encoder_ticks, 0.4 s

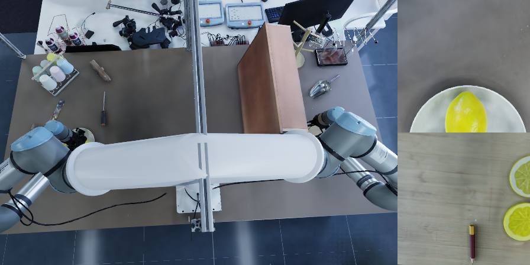R joints 58 -117 100 -36 120 -144, 336 -718 85, 16 3 -99, -17 98 0, 48. L joints -54 -61 -108 -133 -125 74, 294 688 103, 0 0 -100, -86 51 0, 87. Camera -170 -5 1633, 31 -1 -95, -6 -100 0
2709,716,3190,1637,3417,413,48,1437,1352,815,538,627,2885,87

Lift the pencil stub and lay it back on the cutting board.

2669,712,3162,1692,3389,451,26,1437,1352,815,538,627,2885,86
